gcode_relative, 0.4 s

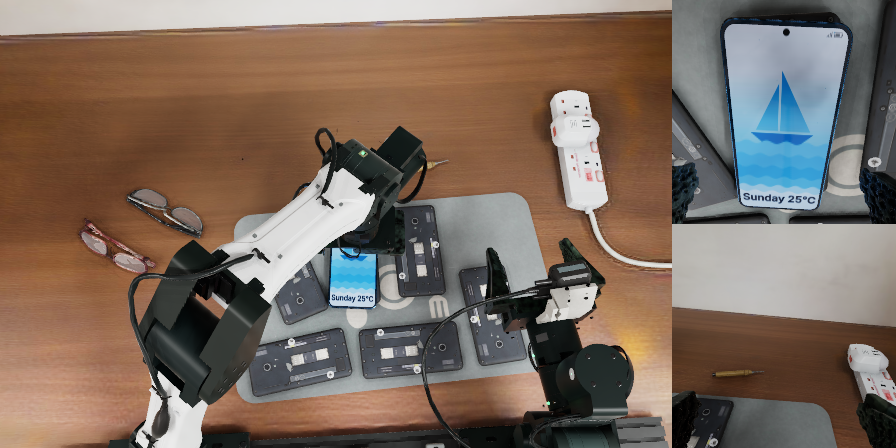R 244 -236 175, 99 10 -9, 10 -99 6, 88. L 299 -12 69, 0 1 -100, -7 -100 -1, 86. Camera 35 20 886, 34 0 -94, -3 -100 -1

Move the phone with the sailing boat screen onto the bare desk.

T2 G91 G1 X-1.6 Y0.9 Z-14.1 A-0.2 B0.5 C0.1 S87.5
